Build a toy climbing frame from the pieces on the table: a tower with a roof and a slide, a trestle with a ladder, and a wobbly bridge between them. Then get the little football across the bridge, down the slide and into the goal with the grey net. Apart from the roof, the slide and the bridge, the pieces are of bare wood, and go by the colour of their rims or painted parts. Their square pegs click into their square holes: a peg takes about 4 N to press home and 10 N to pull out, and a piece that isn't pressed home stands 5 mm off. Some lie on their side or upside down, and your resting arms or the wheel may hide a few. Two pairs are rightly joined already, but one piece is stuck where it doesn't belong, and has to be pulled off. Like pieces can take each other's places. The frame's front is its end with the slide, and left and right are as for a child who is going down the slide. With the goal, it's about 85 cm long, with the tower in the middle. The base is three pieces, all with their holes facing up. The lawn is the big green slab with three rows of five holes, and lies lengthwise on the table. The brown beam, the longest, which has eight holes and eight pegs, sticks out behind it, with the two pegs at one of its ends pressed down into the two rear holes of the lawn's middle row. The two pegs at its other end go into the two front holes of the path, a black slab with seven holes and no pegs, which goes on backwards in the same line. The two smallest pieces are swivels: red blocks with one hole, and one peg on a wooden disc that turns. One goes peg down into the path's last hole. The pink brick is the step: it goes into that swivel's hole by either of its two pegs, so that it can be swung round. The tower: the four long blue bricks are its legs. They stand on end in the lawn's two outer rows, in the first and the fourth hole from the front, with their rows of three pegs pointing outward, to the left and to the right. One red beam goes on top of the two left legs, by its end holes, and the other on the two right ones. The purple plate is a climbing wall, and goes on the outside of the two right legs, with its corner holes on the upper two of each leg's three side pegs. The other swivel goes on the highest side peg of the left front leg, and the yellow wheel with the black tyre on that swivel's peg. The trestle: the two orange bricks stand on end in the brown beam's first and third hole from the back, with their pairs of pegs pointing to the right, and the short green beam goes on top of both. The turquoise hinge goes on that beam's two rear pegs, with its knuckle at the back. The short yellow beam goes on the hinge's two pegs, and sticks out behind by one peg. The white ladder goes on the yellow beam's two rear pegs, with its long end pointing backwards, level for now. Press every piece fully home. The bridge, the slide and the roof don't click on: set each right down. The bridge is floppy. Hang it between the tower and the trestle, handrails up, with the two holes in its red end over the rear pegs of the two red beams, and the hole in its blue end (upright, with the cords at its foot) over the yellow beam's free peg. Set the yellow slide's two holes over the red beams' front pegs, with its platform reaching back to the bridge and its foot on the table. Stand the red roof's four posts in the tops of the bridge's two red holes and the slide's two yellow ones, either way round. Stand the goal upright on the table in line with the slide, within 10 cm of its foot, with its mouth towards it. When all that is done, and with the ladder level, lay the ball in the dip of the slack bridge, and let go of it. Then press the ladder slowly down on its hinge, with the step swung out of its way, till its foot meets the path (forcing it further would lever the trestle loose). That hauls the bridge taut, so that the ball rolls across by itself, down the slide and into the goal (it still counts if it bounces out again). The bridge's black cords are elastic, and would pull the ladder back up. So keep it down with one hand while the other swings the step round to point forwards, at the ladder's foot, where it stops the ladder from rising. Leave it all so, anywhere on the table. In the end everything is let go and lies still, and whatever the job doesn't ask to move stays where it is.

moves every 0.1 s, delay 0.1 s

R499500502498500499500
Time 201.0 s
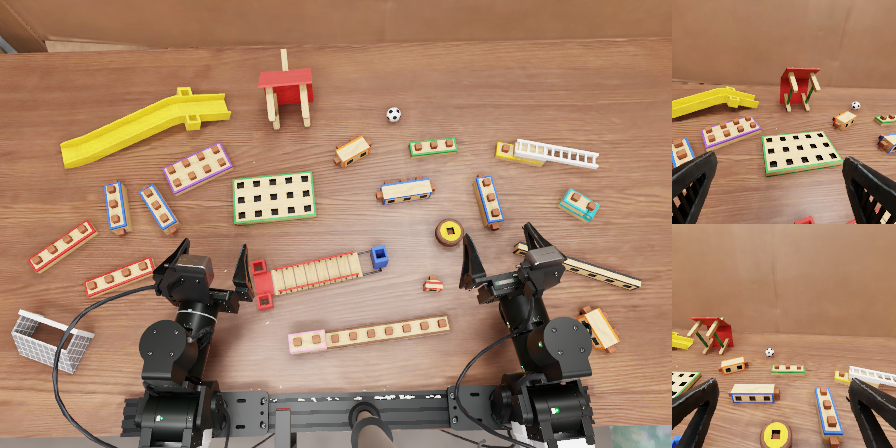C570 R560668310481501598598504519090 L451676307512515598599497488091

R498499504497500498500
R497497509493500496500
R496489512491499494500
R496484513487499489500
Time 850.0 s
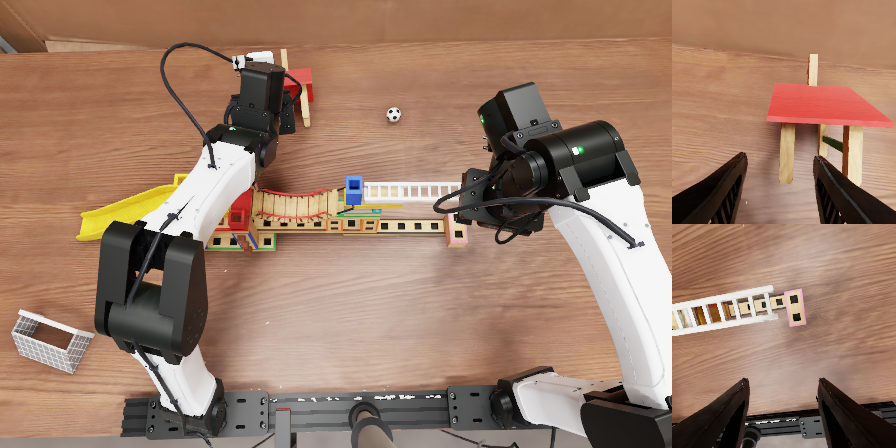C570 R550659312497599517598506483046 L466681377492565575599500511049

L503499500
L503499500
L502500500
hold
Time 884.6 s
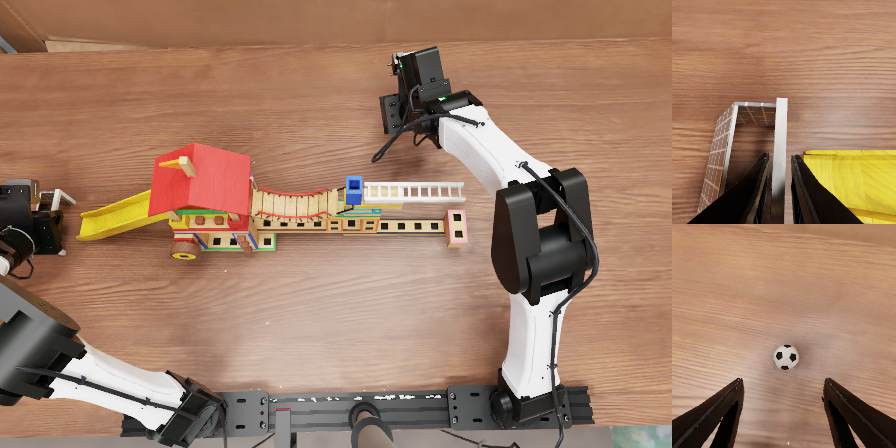C570 R530698383487580559598500521054 L368704331502570571600498500027

L497492500
L497492500
L497492500
R499501501 L497490499
R499502501 L496488499502500503500
R498507504 L494481496503500504500
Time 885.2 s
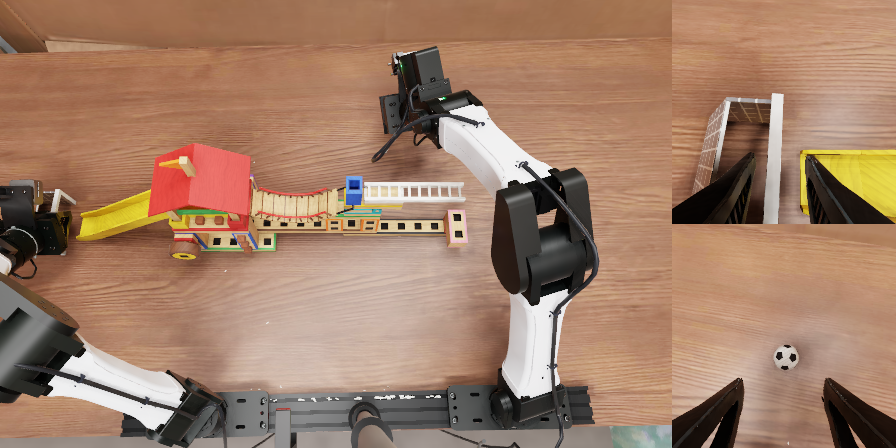C570 R530698383487580559598500521054 L368705330503571571600496500037

R498514506 L493475493503499504500
R498518506 L495468489502500504500
R499524505 L494464485502500503500
R499526503 L492467486503500503500
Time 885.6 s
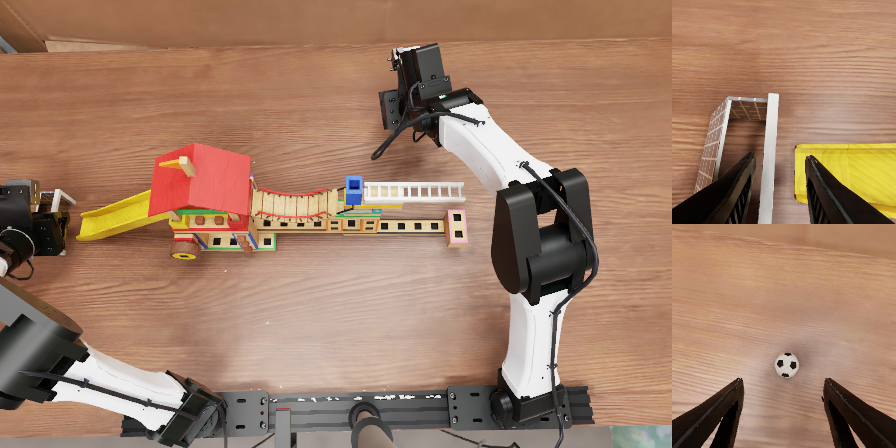C570 R529696385486578561598500522054 L369702328503572570600495500037

R500525501497500499500 L491468491504501505500
R500521501 L492475496504501505500
R500519501 L492479499504501505500
R500520500 L492482500503501504500
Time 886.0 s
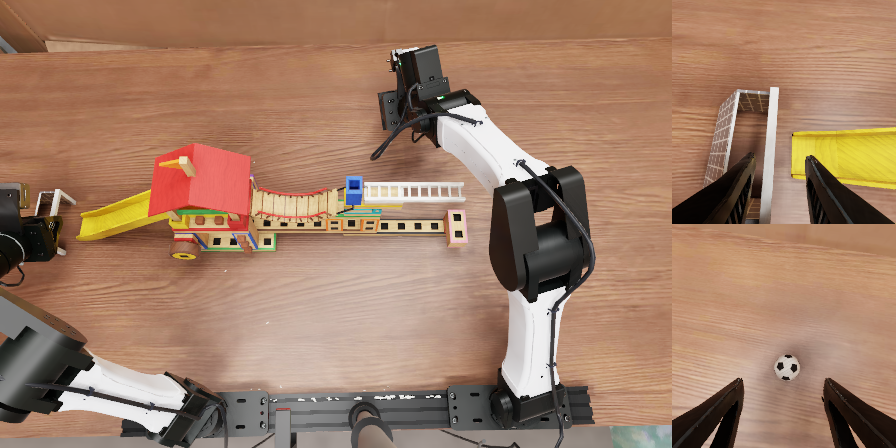C570 R529698385486578561598500522054 L369697325503572570600495500037

R500520500 L492483499503501504500
R501517499 L492483500503500505500
R501511499 L492484500503500504500
R500504499 L493486500503500504500
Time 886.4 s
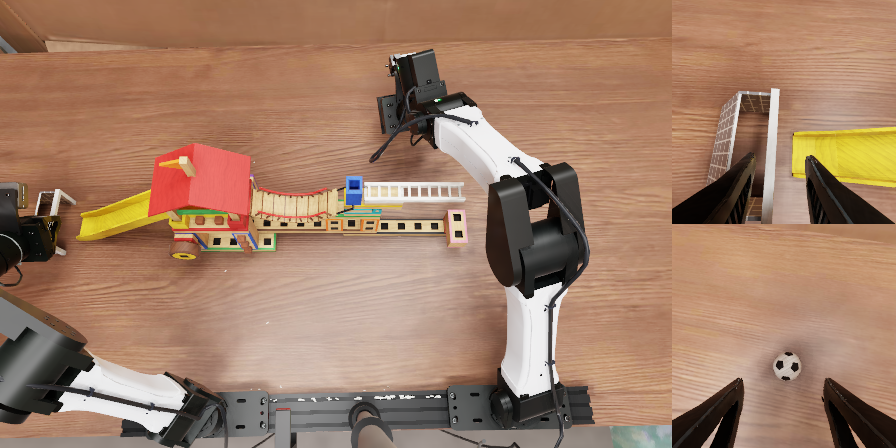C570 R529702385487579559598500522054 L369695325503571570600496500037

R501502499 L495490500502500503500
R501503499 L499496500
R501503499
R501503499
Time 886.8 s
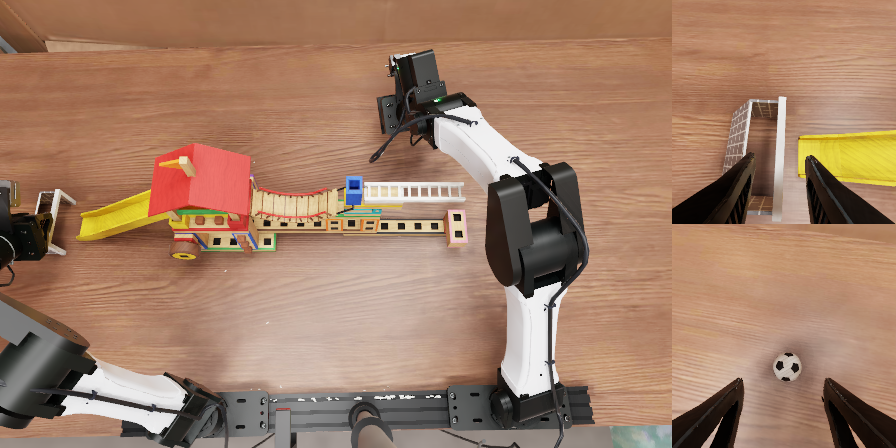C570 R529702385487579559598500521054 L367693325501570571600498500037

R501503499
R501502499
R501502499
hold
hold
hold
R500502499
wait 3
R500503500
R500506500
R501512502
R501517503
R501522504
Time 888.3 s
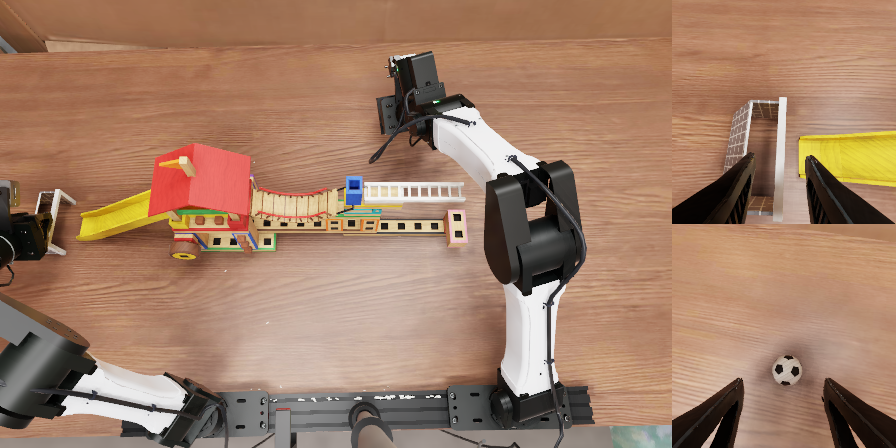C570 R529704386487579560598500521054 L367693325501570571600499500037

R501524505
R500521505
R499516506
R499508506
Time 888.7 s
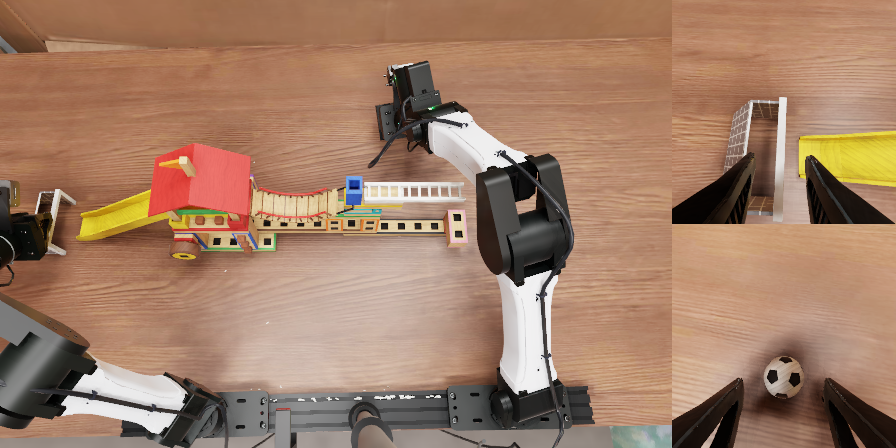C570 R529714387488581558598500521054 L367693325501570571600499500037

R498501507
R498495507
R498495506
R498495506
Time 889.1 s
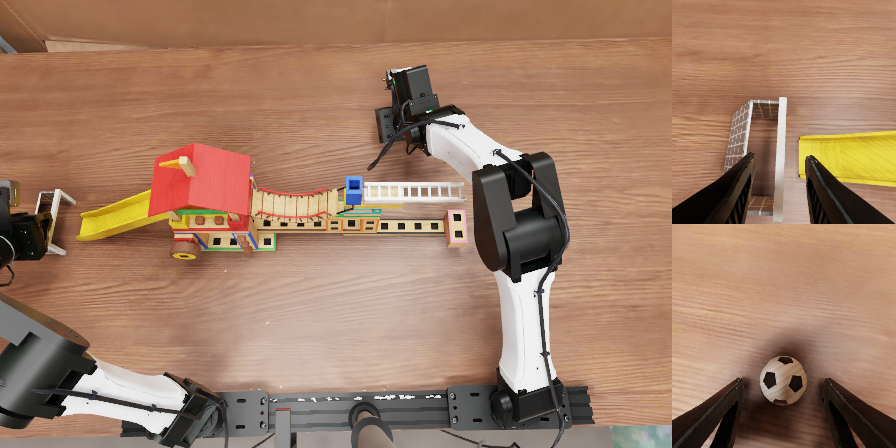C570 R529715387488581558598500521054 L367693325501570571600499500037

R498495506
R498495506
R498495506
R499495505502500501460
R499495503501500501460
R499496502501500501467
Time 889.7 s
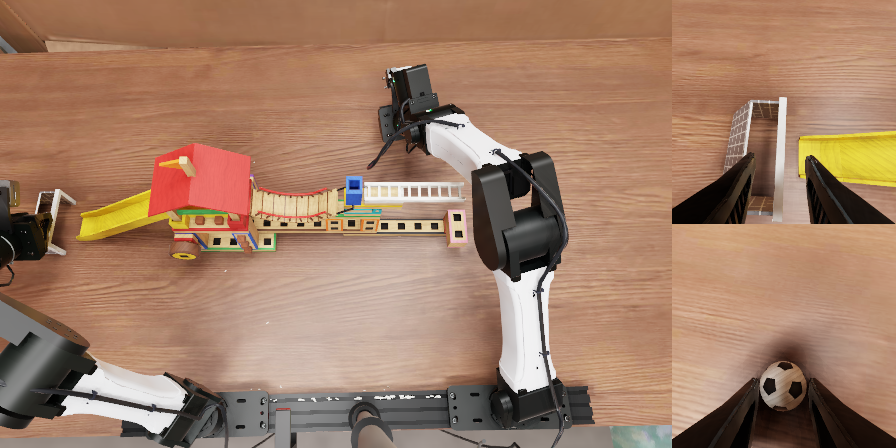C570 R529715388488580559598500521029 L367693325501570571600499500037

R499496502501500500472
R499496501501500500472
R499497501501500500472
R499498500
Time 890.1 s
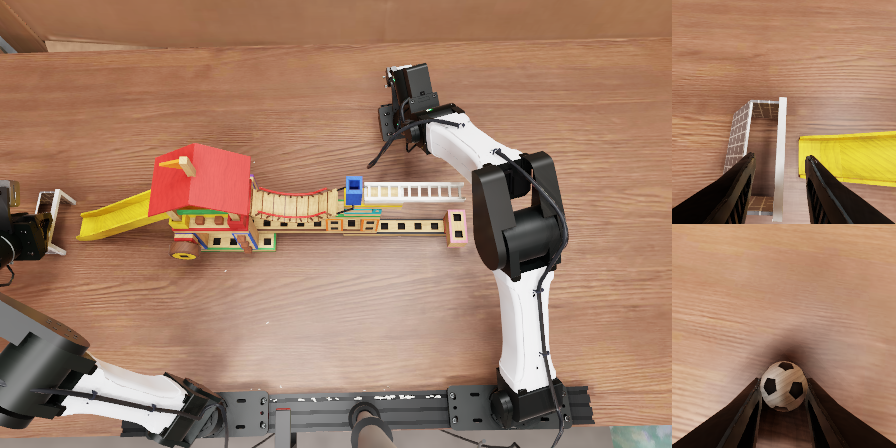C570 R529714389487580559598500521029 L367693325501570571600499500037

R499498500
R499498500
R499498500
R500498500
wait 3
R500497500
R500495500
R499486498
R499477496
R493461489500500501490
R487443484500500502490
R474427476499500504490
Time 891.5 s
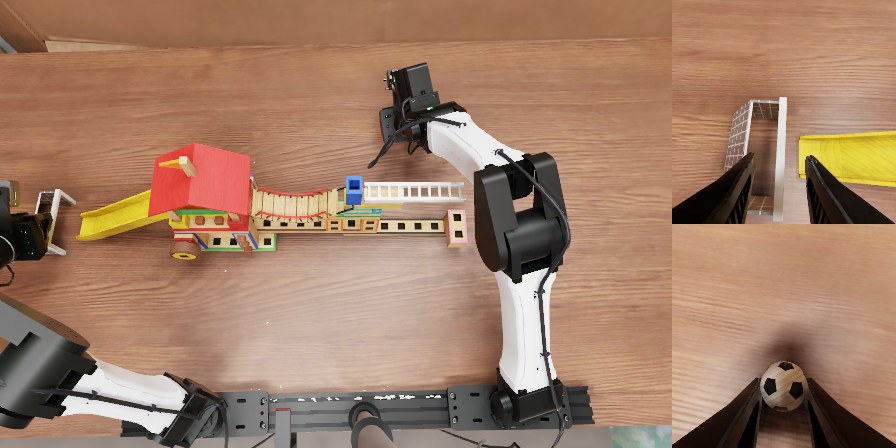C570 R530712384489584553598499521029 L367693325501570571600499500037

R460418471498500506490
R451418464497501507490
R449423460496503507490
R450430455494505507490
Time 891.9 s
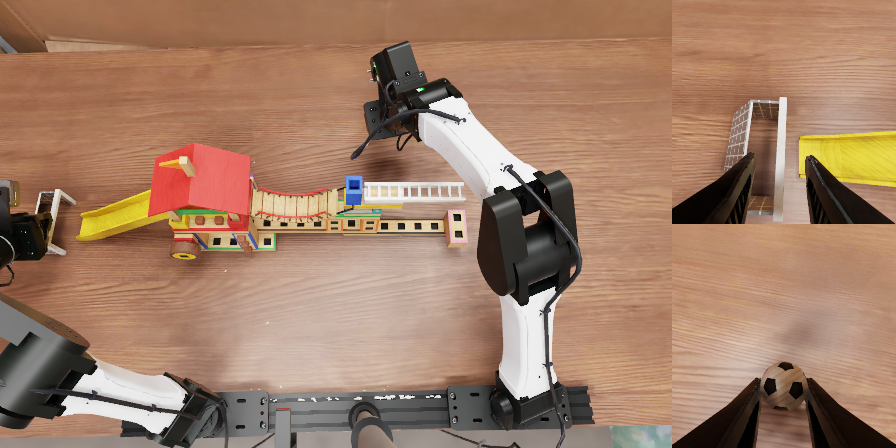C570 R517692371487589544597503523029 L367693325501570571600499500037

R452434453493507506490
R454438449493508505490
R455441448494509505490
R456455444494510503490
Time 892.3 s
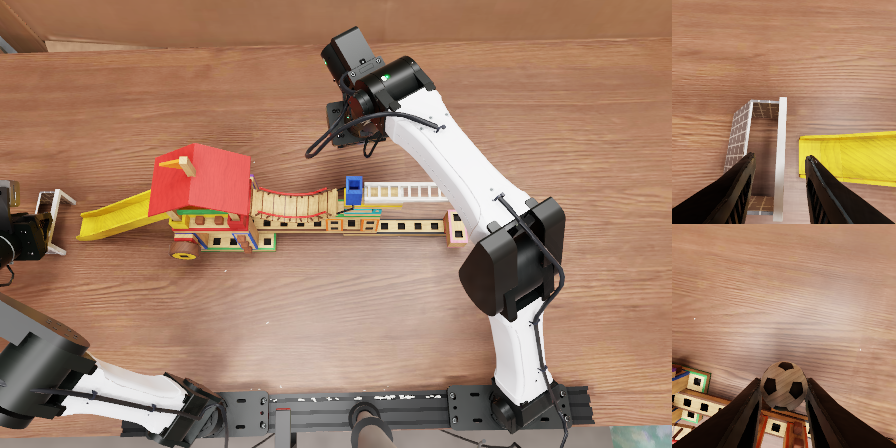C570 R503675355486593534598507521029 L367693325501570571600499500037

R457468441493510502490
R460493442491509499490
R464510445490508496490
R474525458491506494490
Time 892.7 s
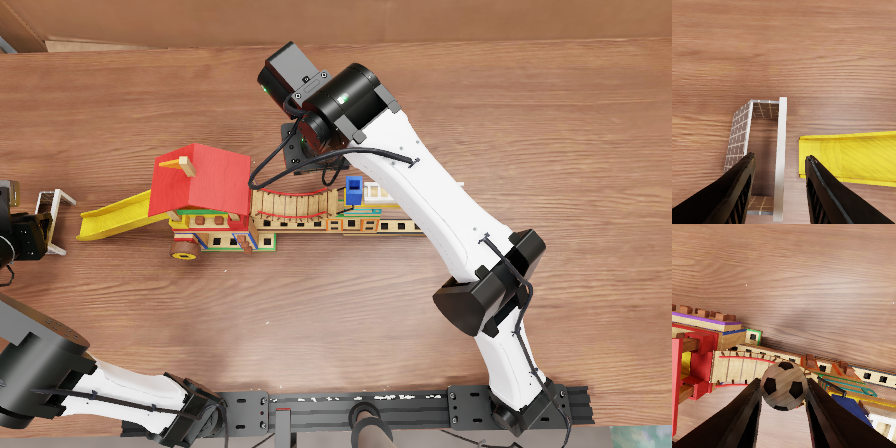C570 R487663332486596525598510517029 L367693325501570571600499500037

R482531471494505494490
R493535485496504494490
R500536493497504494490
R504526496498503495490
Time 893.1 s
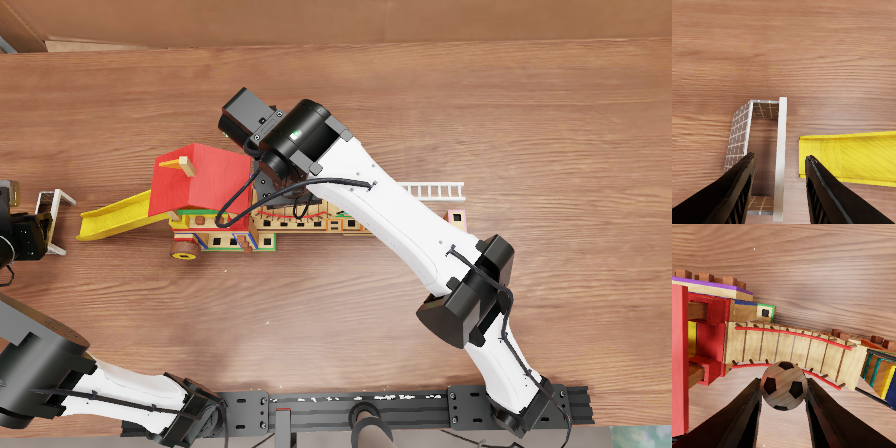C570 R480673325490597520599507514029 L367693325501570571600499500037

R505516497499502497490
R505507497
R506502497
R505498497
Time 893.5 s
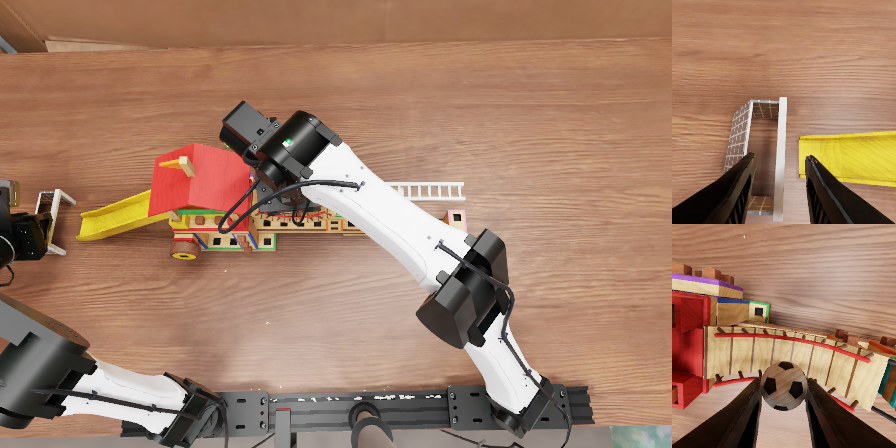C570 R480678325492598519599506514029 L367693325501570571600499500037

R505497497
R505497497
R505497497
R504495498
